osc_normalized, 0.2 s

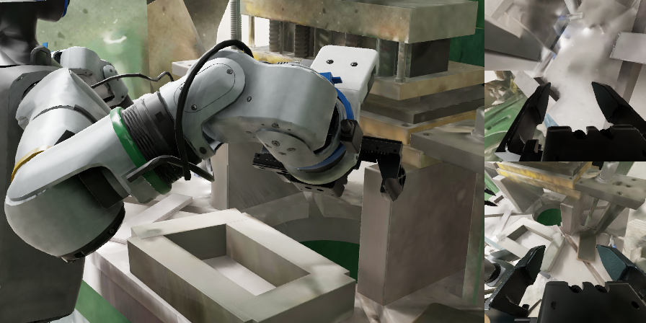R 157 -348 202, 72 38 -58, 45 -89 -2, 82. L 290 210 45, 52 -10 -85, -71 -61 -36, 64. Camera -273 -755 421, 58 75 -32, 79 -61 0

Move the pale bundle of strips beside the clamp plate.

[0.000, 0.000, 0.000, 0.000, 0.000, 0.000, -1.00, -0.028, -0.065, -0.002, 0.096, 0.052, -0.154, -0.58]
